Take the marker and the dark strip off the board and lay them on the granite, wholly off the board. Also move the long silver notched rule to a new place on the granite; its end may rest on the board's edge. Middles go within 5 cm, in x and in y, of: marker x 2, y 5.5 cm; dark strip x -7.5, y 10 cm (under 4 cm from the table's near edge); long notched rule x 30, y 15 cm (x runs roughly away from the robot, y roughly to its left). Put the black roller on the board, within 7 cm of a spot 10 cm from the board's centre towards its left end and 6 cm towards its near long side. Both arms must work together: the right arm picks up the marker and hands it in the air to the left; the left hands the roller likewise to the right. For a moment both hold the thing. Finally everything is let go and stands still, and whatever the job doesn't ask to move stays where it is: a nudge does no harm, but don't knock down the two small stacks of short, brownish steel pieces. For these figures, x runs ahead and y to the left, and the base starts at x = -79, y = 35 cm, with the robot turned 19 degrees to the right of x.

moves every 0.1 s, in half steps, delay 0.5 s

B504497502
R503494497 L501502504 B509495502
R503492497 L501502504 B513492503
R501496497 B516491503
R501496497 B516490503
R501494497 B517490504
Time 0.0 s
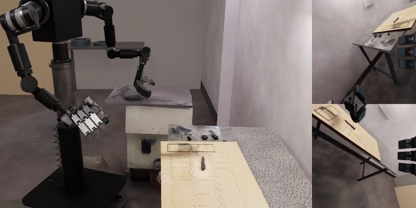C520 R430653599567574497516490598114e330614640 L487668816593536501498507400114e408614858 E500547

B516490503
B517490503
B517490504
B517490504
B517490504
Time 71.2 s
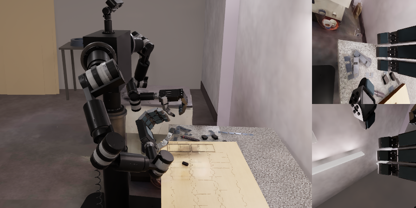C520 R512652601589456510542573446038e447640500 L529686718511599507583487555037e451655797 E500547

done
